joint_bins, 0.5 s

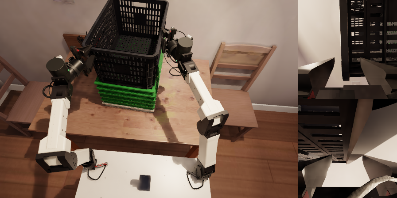R joints 25 115 124 -7 -6 89, 546 -32 481, 86 51 3, -3 -2 100, 54. L joints 11 69 76 -3 35 -90, 387 276 484, 92 -39 4, 5 2 -100, 52. Camera -177 -16 1004, 54 3 -84, 8 -100 2

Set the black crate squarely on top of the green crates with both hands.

113 104 99 134 114 128 158 148 105 118 116 148 126 156
